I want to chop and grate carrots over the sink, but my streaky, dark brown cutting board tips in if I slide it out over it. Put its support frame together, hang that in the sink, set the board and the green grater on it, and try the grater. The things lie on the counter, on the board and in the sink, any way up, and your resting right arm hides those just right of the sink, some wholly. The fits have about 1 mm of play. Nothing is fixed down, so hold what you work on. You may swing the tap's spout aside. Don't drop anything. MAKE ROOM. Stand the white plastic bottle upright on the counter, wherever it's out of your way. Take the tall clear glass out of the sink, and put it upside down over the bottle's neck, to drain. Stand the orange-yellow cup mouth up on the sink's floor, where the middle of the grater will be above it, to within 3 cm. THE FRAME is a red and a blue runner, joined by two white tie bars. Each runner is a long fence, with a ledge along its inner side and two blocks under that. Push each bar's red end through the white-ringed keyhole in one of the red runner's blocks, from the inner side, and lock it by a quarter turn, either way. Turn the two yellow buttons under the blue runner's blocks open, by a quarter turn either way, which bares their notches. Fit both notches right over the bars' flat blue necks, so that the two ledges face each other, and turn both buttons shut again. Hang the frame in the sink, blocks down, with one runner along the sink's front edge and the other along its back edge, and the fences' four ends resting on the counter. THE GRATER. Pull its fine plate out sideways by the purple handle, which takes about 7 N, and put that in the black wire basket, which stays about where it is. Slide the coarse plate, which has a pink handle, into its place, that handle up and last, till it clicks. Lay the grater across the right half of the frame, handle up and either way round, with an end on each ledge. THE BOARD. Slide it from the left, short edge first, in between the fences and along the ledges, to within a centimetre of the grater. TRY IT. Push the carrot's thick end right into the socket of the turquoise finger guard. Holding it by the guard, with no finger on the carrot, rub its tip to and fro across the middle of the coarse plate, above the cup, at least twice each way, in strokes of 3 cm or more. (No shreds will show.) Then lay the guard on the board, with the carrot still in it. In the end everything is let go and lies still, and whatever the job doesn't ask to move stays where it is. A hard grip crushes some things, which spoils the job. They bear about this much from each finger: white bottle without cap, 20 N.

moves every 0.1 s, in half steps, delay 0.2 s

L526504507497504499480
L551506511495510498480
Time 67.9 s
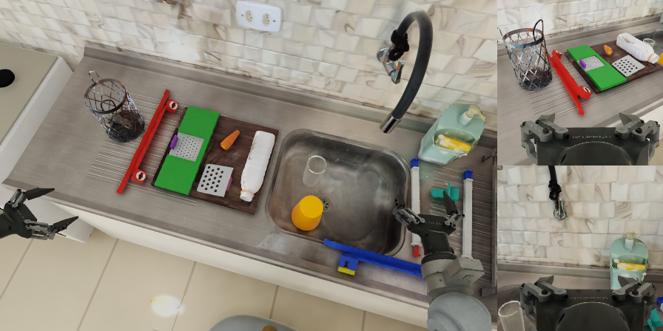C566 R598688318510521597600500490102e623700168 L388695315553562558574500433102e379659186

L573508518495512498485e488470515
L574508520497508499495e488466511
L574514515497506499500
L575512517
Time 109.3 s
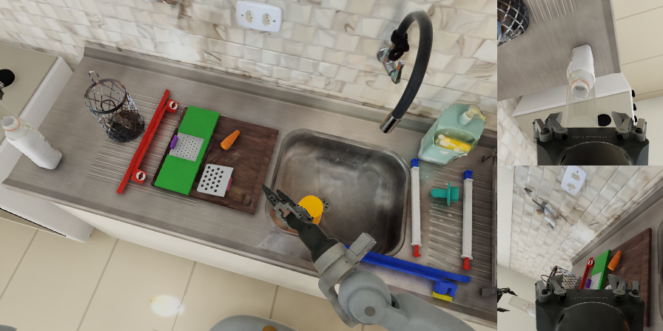C566 R509685315445515582549585518074e634682217 L346666359461589525448501414080e388598250

R500500500500500500493 L576498485497506495500
L545496492
L544510493499506498500
L556524491495506496500e506486494
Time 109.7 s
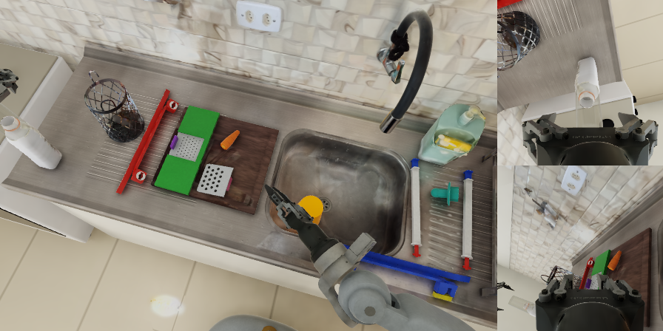C566 R509685315445515582549585518037e634682217 L358660356463590525447502415099e389595247

L570532488494506494500e510482497
L543520491
L545522492496504497500
L556524491495504496500
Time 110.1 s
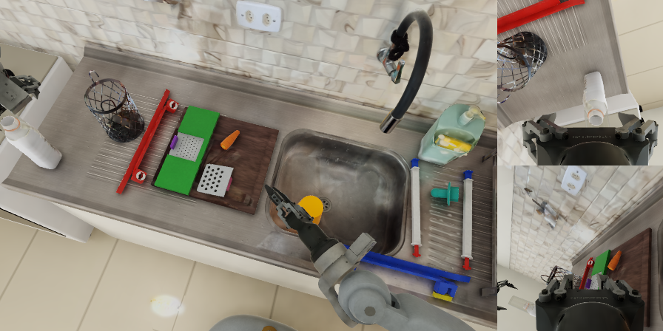C566 R509685315445515582549585518037e634682217 L369663355467591525444502417099e390592246

L569528489495506496500
L545518492496504497500
R505498497 L548518493496506497500e515482503
R509498495497498504500 L558522490495504496500e519478506
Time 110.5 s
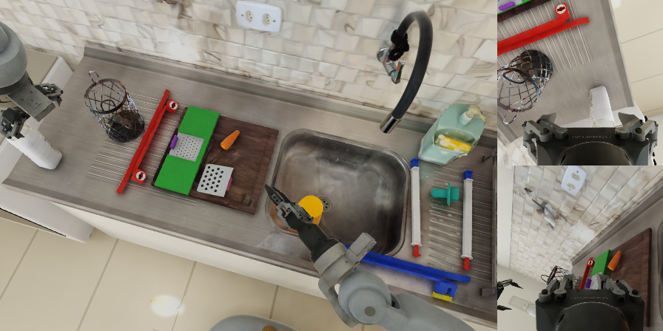C566 R509685315445515582549585518037e634682216 L380669353471593523441502419099e391592246

R513496495 L567530485494506497500
R512500498499500503500 L543522491495504498500
R510498497500500504500 L548518493495504496500
R512500496498500505500 L558522490495502496500
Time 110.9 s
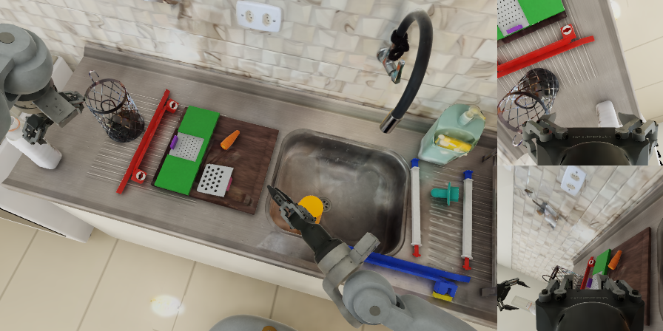C566 R510684314444514582548586517037e635681215 L392673351474594521439501421099e393589247

R516498496497500504500 L568528487493504495500e521482514
R510500497 L545518492495504496500e521480509
R510498497499498503500 L543516491496504497500
R511498494 L554524487494504497500
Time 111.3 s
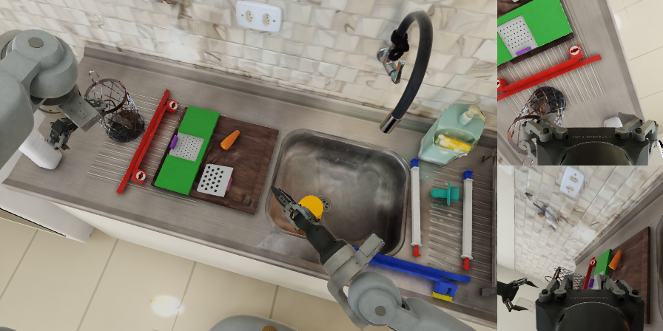C566 R512684314444513582545588517037e636680212 L403678350479596519437501422099e396587250

R517500498497500504500 L569530486493504495500
R510500497 L545518492496502497500
R513500495498498505500 L545518492495504496500
R519498492499498507500 L558522490494504494500e528484519
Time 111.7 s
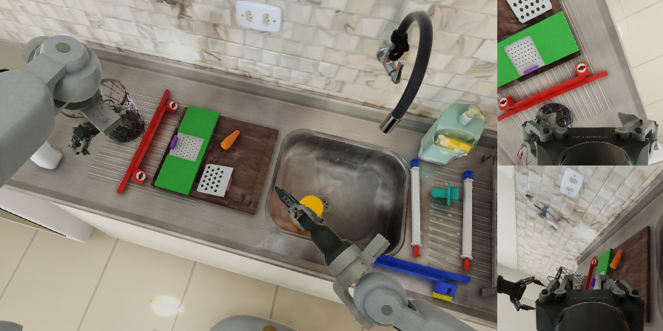C566 R514683313442513581542589516037e638679209 L414682348482597516436500423099e399585253

R526498493497500506500 L568528487493504495500e535480524
R516500496 L540518490495502498500
R516496496500498504500 L542520489494502497500
R519496492499496507500 L558520490494502494500
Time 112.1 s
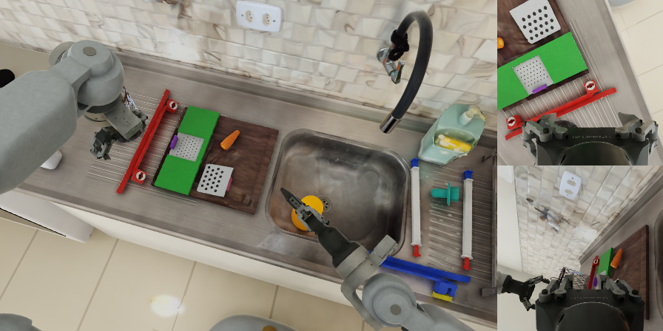C566 R517682312441511580538591515037e640678206 L424686346486598513434501425099e403583256

R527500495497498506500 L569526489493504495500
R520502499 L545518490495502498500e527488517
R519500497497500504500 L545518490496502497500e527490517
R520498494497498506500 L553522490495502496500
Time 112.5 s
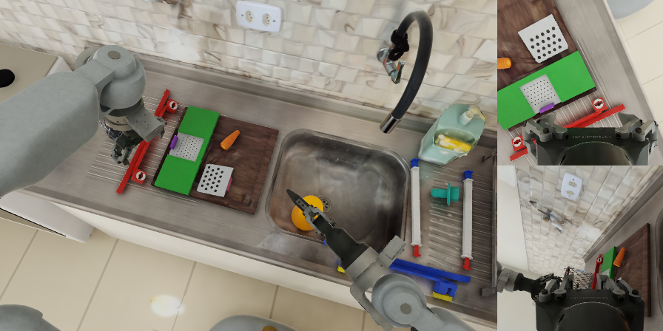C566 R520680310439509579534593516037e642676201 L436691344490599508433500426099e407583261

R524498494497498508500 L567528485492504493500
R517500498e502500478 L545516490494502497500
R520502499497500504500 L543516491495502496500
R520498496497500506500 L556522491494502494500
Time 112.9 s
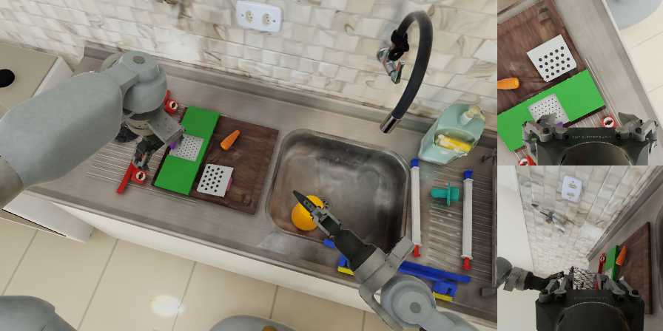C566 R523679309437507577529595515037e643674198 L446695342494600505432499427099e412582264

R527498495497500506500 L568526487493502495500
R519502497 L544516493
R520502499498500505500 L544516493495500496500
R520498494497498508500 L556522491494500494500
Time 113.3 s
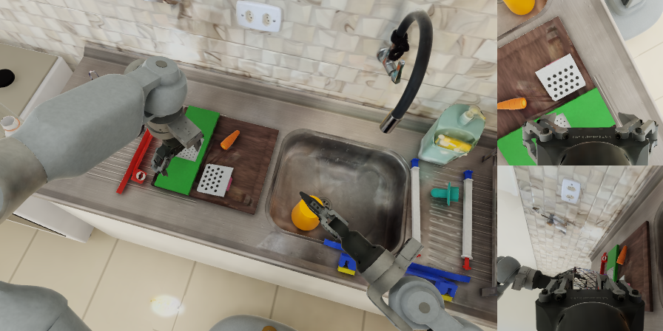C566 R527678308436506577525596513037e644672193 L458699339498600500430499428099e417583270

R527500495497498506500 L566526488493502495500
R520500499 L544516493
R520502499497500504500 L544516493495502496500e510514519
R520498494497498506500 L556520491494502494500e513520525
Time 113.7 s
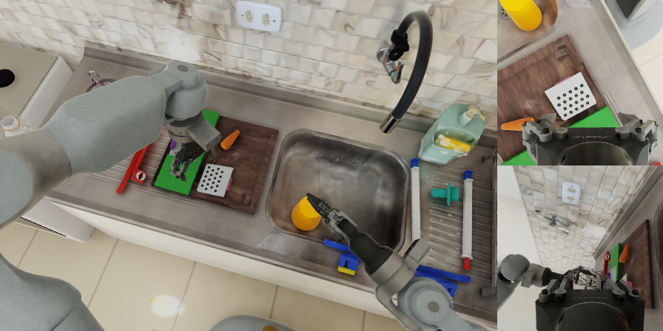C566 R530677307435504576520597512037e645670190 L468703337502600496430498429099e421584274

R527500495497498506500 L567526485494500492500
R519500497 L543516491
R519502497497500504500 L544516493495502496500
R520498494499500507500 L558520490493502495500
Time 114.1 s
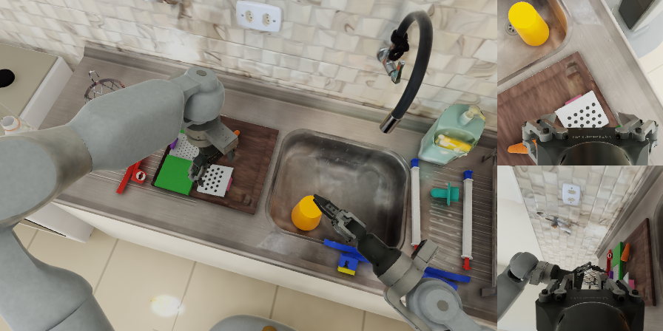C566 R534676306433502575516598511037e647668186 L480707335506599492429499429099e425588279

R525498496497500508500 L568526487493502495500
R517502498 L542516494e510522519
R520500499497498504500 L542516494497500495500e506526520
R521498493498498505500 L556522491494498492500
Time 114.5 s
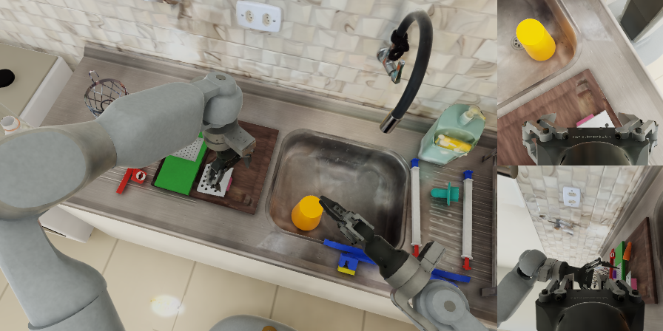C566 R537675304433500574511599510037e647666184 L491711333510599488429498430099e430590283

R528500497498500505500 L567528485492500493500
R519502497 L544516493
R519500497497500504500 L542516494498500496500e511524517
R520498494497498508500 L557520492496500493500e514534522
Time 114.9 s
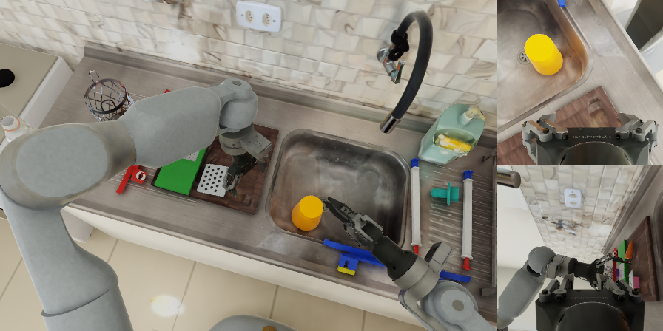C566 R541674303432498573507599509037e648663181 L502716330514598484429499430099e435596288

R525498496497498508500 L569526484494500492500
R520502499 L545516495
R519500497497500504500 L545516495495500496500
R518498495497498506500 L557522492494500494500
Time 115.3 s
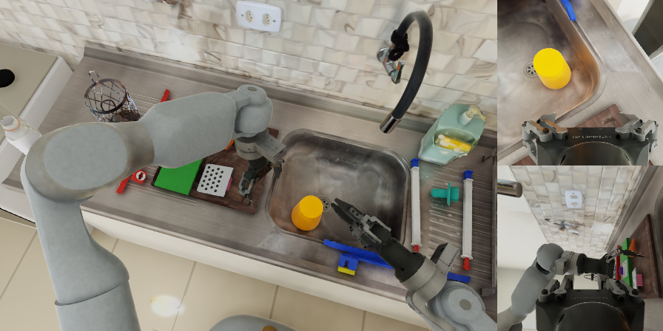C566 R544673302431496572502600508037e648661179 L513720328518596481429499430099e439601292

R523500497497498506500 L568528487494500494500
R517502498 L545516492e512532514
R517502498499500503500 L543516495497500495500e508536516
R518498495498500505500e499500485 L557520492495498491500
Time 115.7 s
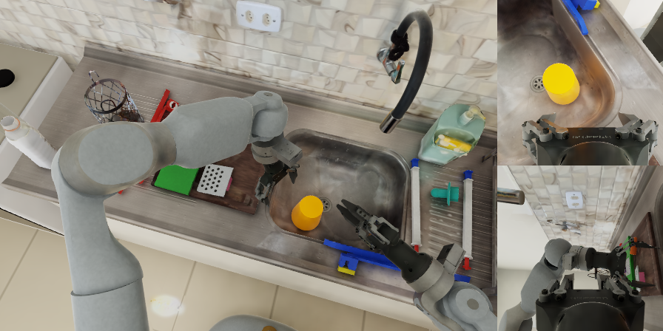C566 R547672301430494571498600506037e649660177 L524724326522595477428500430099e445605296

R520500496496500505500e499500485 L561524491496500493500
R516500496 L545516492
R515502499499500503500 L537512497498500496500
R512502498 L532510497e511526508
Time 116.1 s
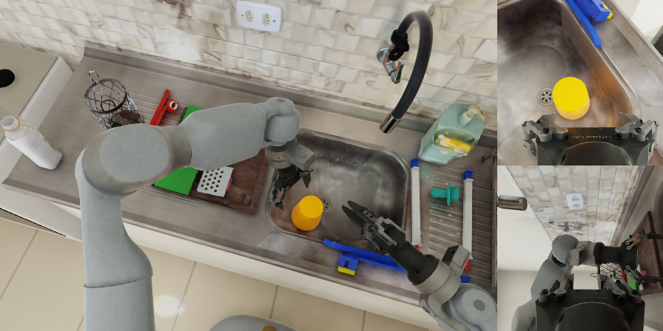C566 R549671300430492571494600505037e648659175 L534728324526593475429501430099e449611298

R512504498497500504500 L528510497498498496500e506526508
R510502497 L523508497
R511502499 L518506500
R509502500498498501500 L517504498499500498500
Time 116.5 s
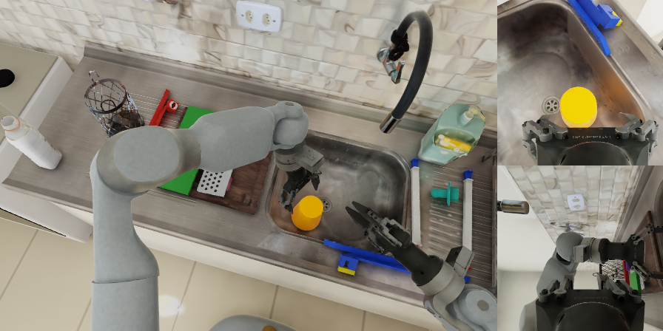C566 R552670300430491571492600504037e648658174 L541730323528592474429502430099e452616300

R507502501 L512504498
R507500501 L511506499
R506498499501500502500 L514504497
R506498499 L514504497499500498500
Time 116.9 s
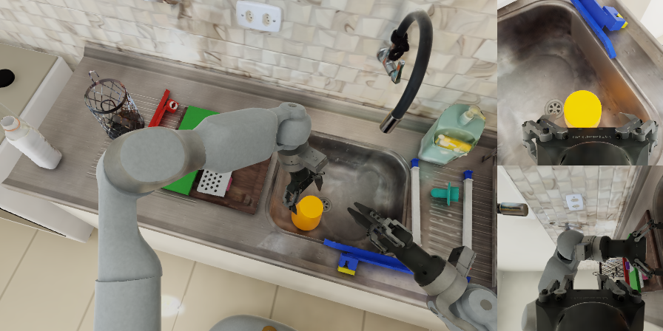C566 R553671299429492570491600503037e649658173 L544731323529592474429502429099e453617300

R505502502 L506502499
R504502500 L502502499
R504502500
hold
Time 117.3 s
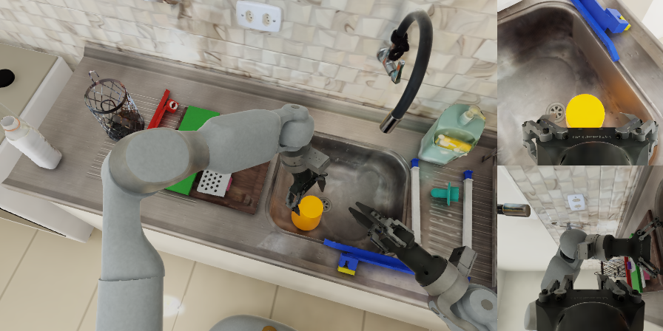C566 R553670299429490570490599504037e649657173 L546732322530591473429502429099e455618301

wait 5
L504518498
L505532497
L503536494
L501528497
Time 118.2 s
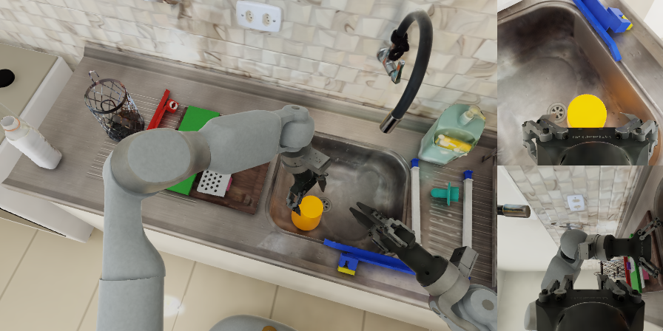C566 R554670299429491570490599504037e649657173 L547734322531591473429503429099e455619301

L500522500
L500520500e500522504
L499516498e497522504
L501512497
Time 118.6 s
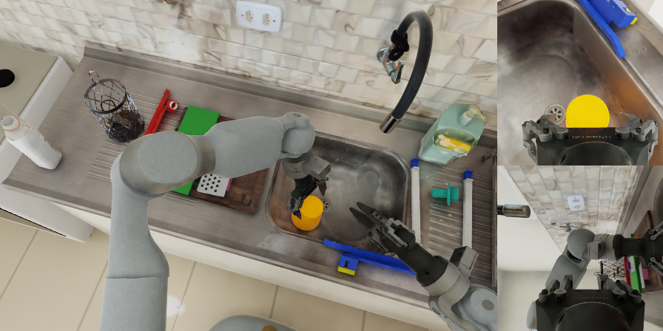C566 R554670299429491570490599504037e649657173 L548739321530591473429503429099e457622302

L498512501
L498514501
L500512500
L500506500
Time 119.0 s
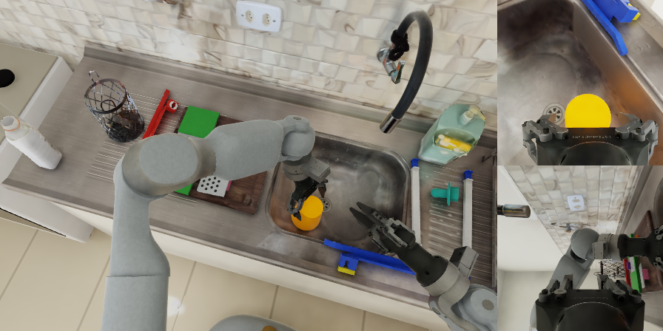C566 R554670299429491570490599504037e649657173 L548741321530591473429503429099e457625302

hold
hold
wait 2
L498502501498500501460
L498500501498500501460
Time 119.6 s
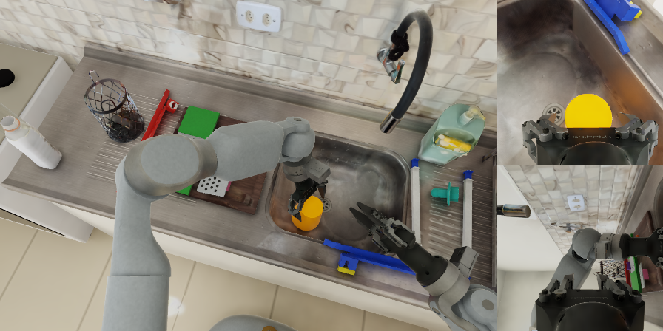C566 R554670299429491570490599504037e649657173 L548742321530591473429503429099e457626302

L497500499500500500460
L499500498500500500460
L497500499500500500460
L498500501500500500460
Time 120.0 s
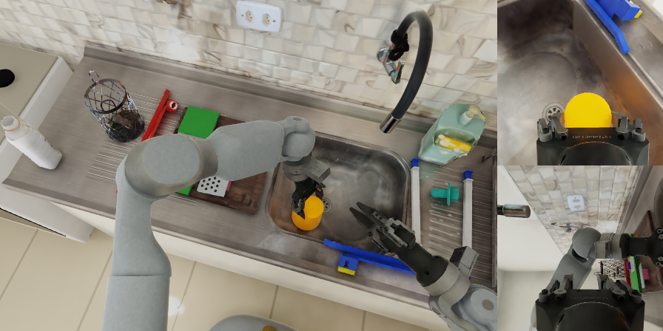C566 R554670299429491570490599504037e649657173 L548742321530591473429502429072e457626302

L498500501500500500460
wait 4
L500472500499498498490
L498444501
L497424504489490488490
L497424499480484479490e427512495
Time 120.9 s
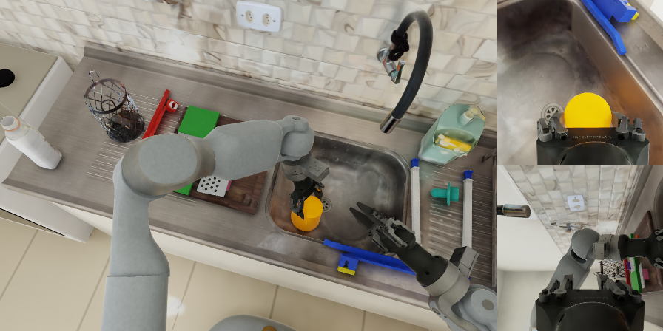C566 R554670299429491570490599504037e649657173 L547740321530591472430502429072e455625302

L486442503476480476490e418530496
L496448497475480475490
L496452497476480476490
L493452499476480476490
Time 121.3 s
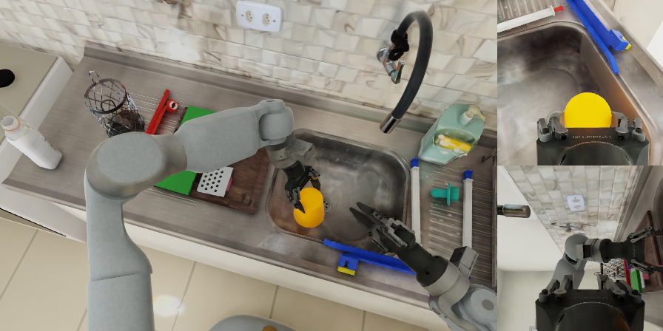C566 R554670299429491570490599504037e649657173 L545726322546582465439501421072e442626300

L493454499478480475490
L492456497479478477490
L494454497476478476490e439536478
L492454497476480476490e440540477
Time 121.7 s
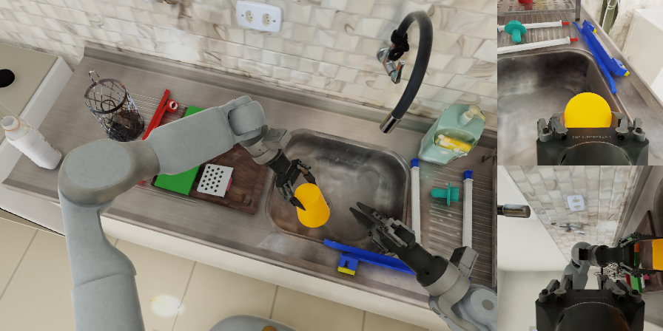C566 R554670299429491570490599504037e649657173 L543717322564566461451496413072e430631298

L490458498476480476490
L492454497478480475490
L492458497478480475490
L491458496479480477490
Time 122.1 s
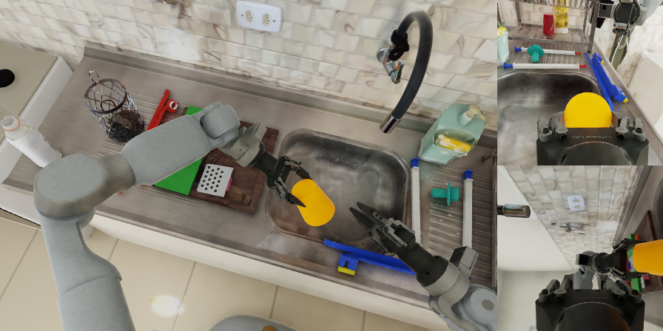C566 R554670299429491570490599504037e649657173 L541707322580547463464488408072e418637293

L491460496479478477490
L491456496478478475490
L490460494476480476490e456534464
L488460495476480476490e459532465
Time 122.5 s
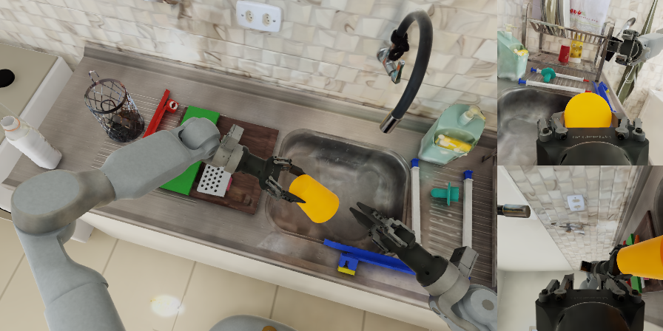C566 R554670299429491570490599504037e649657173 L538699323592527471476478405072e408641287

L489458497478480475490
L488460495478480475490
R496506509 L488460495478480475490
R493512517 L487466493480484479490
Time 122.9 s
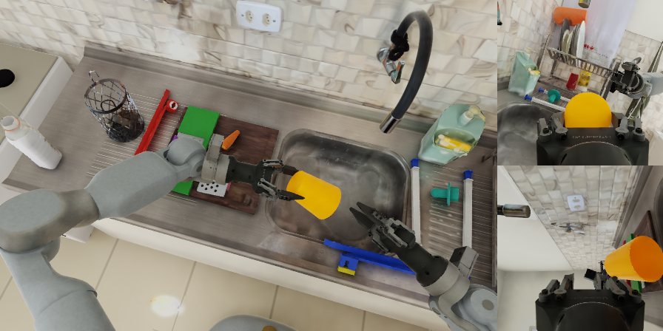C566 R554670299429491570490599504037e649657173 L535691323598507483486465407072e400646280

R494510514 L493476495488490486490
R496510514 L496482497493494490490
R495512516 L497482499494494492490
R493512517 L497486499494494494490
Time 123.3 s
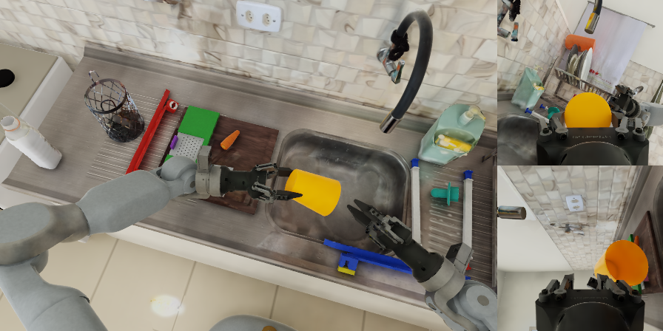C566 R553672301429490570490599504037e648660175 L532687322600494492490456411072e395648275

R496508514 L499488498494496494490
R497508511498502501500 L499488498494496494490e493512490
R497508511e494522506 L497488499497496495490e493512490
R494508510e494524506 L497490499497496495490
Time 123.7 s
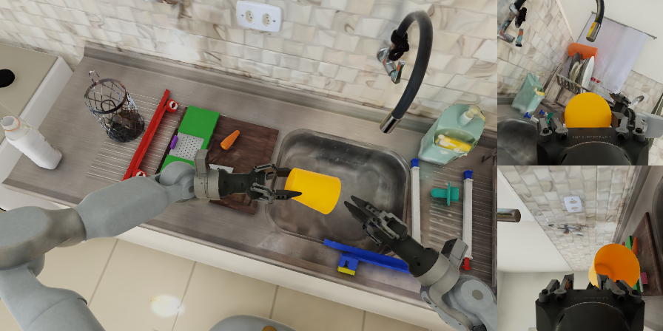C566 R552674304429490570490599503037e648663178 L532684322599489497492453412072e394649273

R496506509 L500490500497496495490
R496504505 L500494500
R496502502 L501494502
L501494502
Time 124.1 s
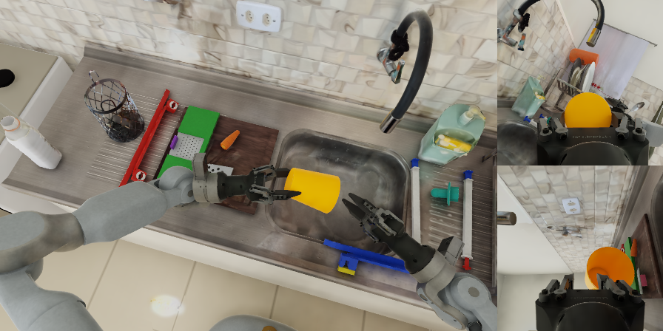C566 R551675306430491571490599503037e647666178 L531683322599486500493451413072e393650272

L501494502
L501496502
hold
hold
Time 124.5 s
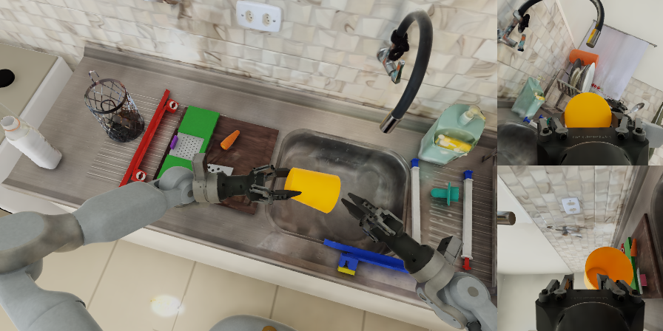C566 R551675306430491570490599503037e647667179 L531683322599486500493451413072e393650272

hold
R489500513
R480498522
R475494522503500501500
R486496512
R489500510
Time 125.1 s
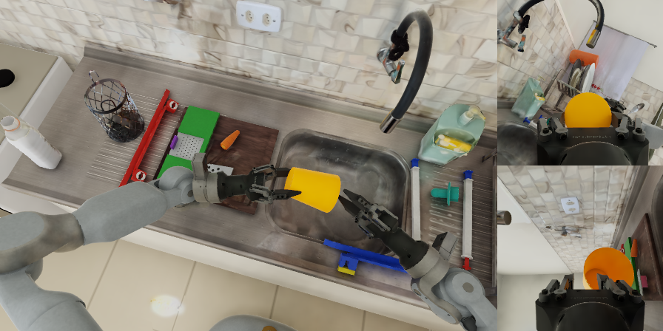C566 R549675308430491571490599503037e646669181 L531682322599485500493451413072e393650272

R490500512
R486498512
R488498511
R489498510e491522509
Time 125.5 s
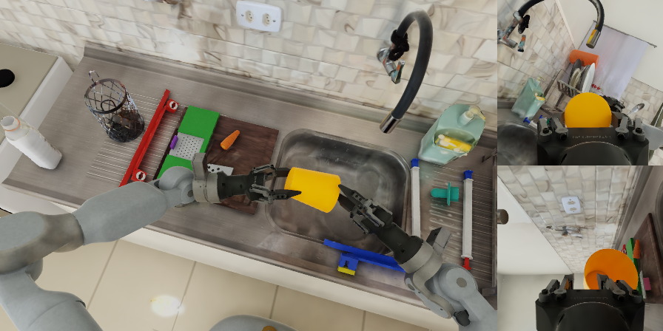C566 R546675311430490571490599504037e645672184 L531682322599485500493451413072e393650272

R489498510e490524507
R490498507
R496500505
hold
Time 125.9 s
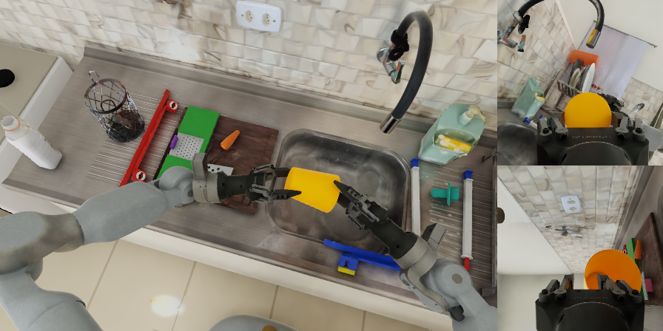C566 R544674313430490571490599504037e643675186 L531682322599485500493451413072e393650272

hold
hold
R500500500500500500463
R500500500500500500463
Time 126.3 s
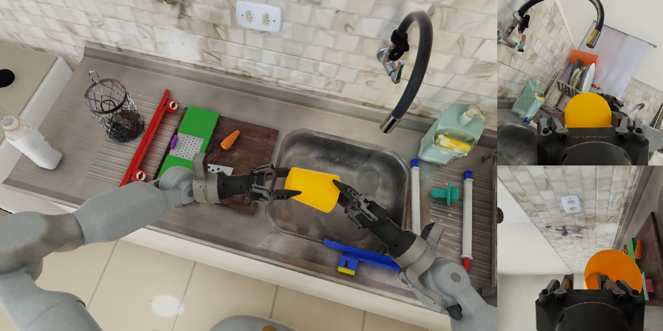C566 R544674313430490571490599504037e643676187 L531682322599485500493451413072e393650272

R500500500500500500475
R500498500500500500495
hold
hold
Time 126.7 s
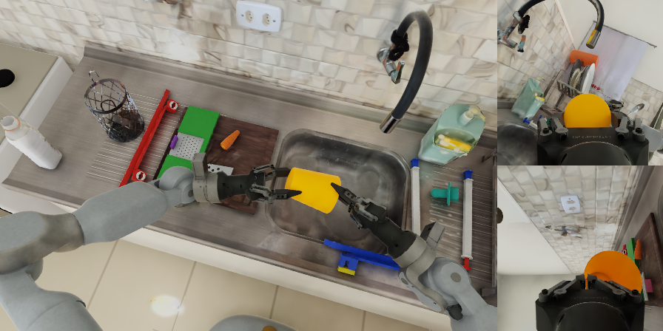C566 R544675314430490571490599504004e643676187 L531682322599485500493451413072e393650272

hold
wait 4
L500500500500500500527
L500500500500500500527
L500500500500500500524
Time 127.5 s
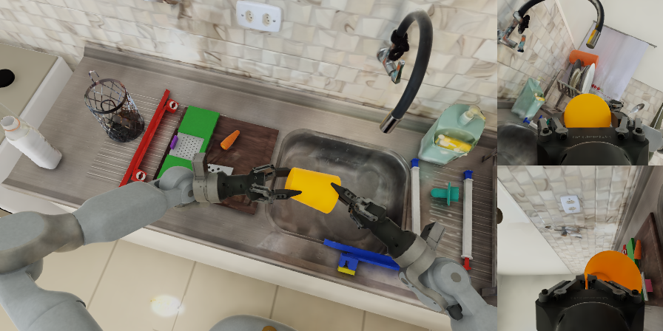C566 R544675314430491571490599503004e643676187 L531682322599485500493451413072e393650272

L500500500498500501509
hold
hold
hold
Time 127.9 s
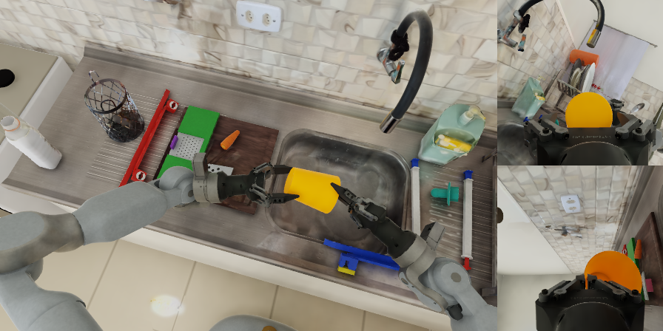C566 R543674313430490571490599503004e643676187 L531683322599486500493451413097e392650271

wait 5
R503506501499500494497 L470504500
R505510504497500490497 L441510500
R505510504497500486497 L425518503
R501506502497500490497 L452516503
R506512506495502482497 L481508503
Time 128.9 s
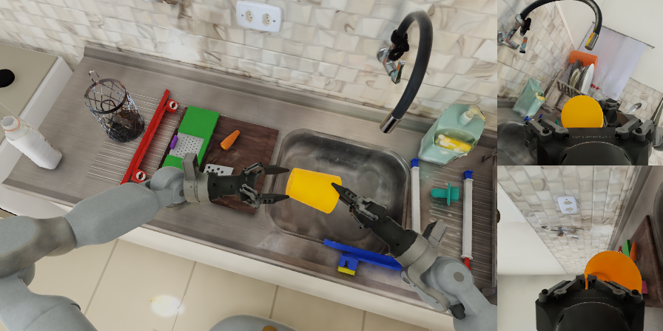C566 R544676314430495571495600502004e644675187 L524683322599485500492451413097e390649269

R510524511491502471497
R515524512490500464497
R515526512490500464497e502494517
R513526511490500464497e500500521
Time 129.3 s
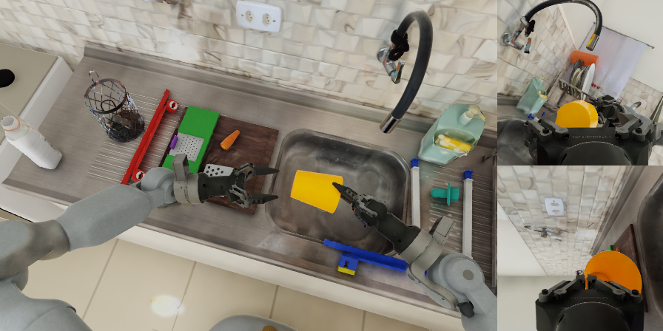C566 R546680316431510572511599497004e645672188 L519684322599486500493450413097e388649267

R510524511490500464497
R510522511490500464497
R510524511490500464497
R509526509490500464497
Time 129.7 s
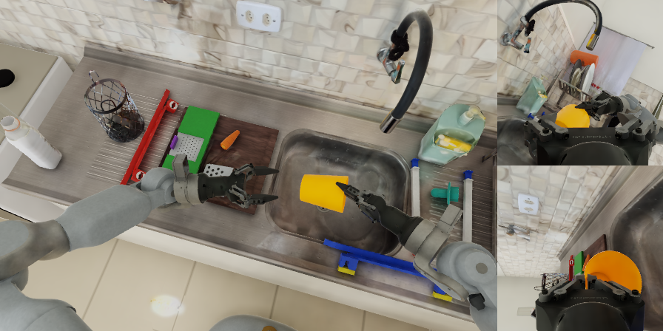C566 R549687319437531571534593489004e645671192 L519684322599486500493450413097e388649267

R509526509491498466497
R509528509489498467497
R515532510489500465497
R515532510489498463497e483506559
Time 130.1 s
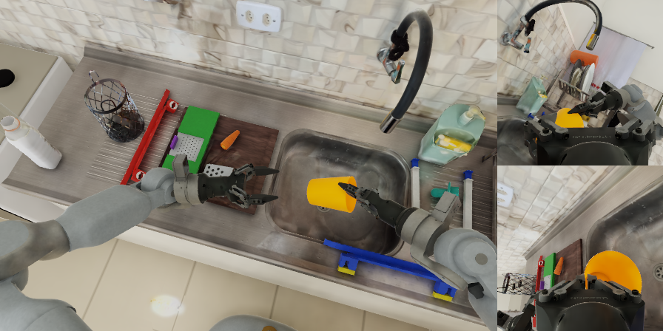C566 R553694321449554567559579482004e645669201 L519684322599486500493450414097e388649267

R512532510489498463497e481506562
R511530512489498467497
R513532511490498464497
R515538512489498463497
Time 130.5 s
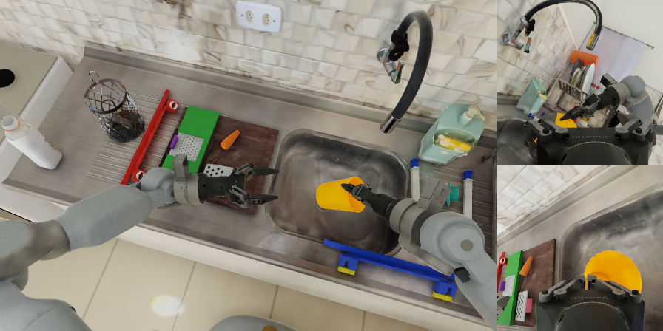C566 R557701323466570562577559476004e641669213 L519684322599486500493450414097e388649267

R510538511490496464497
R515540512490498464497
R517544511490498464497e478466561
R517548511489498463497e478458561
